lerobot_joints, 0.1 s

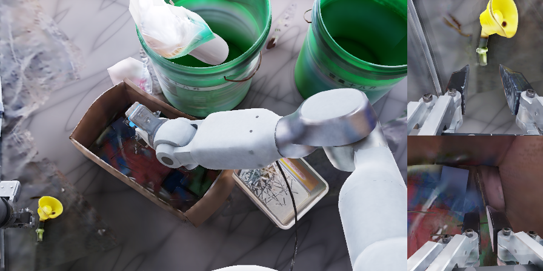R joints -9 75 -78 65 82 -15 28, 537 36 64, 51 25 -82, 60 -79 13, 9. L joints -27 -41 125 -93 -123 20 -16, 337 350 103, 0 0 -100, -21 -98 0, 33. Camera 103 -26 1188, 31 -7 -95, -24 -97 0
{"right_j1.pos": -8.7, "right_j2.pos": 74.9, "right_j3.pos": -78.3, "right_j4.pos": 65.0, "right_j5.pos": 82.2, "right_j6.pos": -15.5, "right_j7.pos": 27.5, "right_grip.pos": 9, "left_j1.pos": -27.4, "left_j2.pos": -41.4, "left_j3.pos": 124.6, "left_j4.pos": -92.6, "left_j5.pos": -123.2, "left_j6.pos": 19.6, "left_j7.pos": -16.0, "left_grip.pos": 32}

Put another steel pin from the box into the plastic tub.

{"right_j1.pos": -9.3, "right_j2.pos": 75.6, "right_j3.pos": -78.4, "right_j4.pos": 63.3, "right_j5.pos": 81.4, "right_j6.pos": -14.2, "right_j7.pos": 26.8, "right_grip.pos": 10, "left_j1.pos": -27.4, "left_j2.pos": -41.4, "left_j3.pos": 124.6, "left_j4.pos": -92.6, "left_j5.pos": -123.2, "left_j6.pos": 19.6, "left_j7.pos": -16.0, "left_grip.pos": 31}
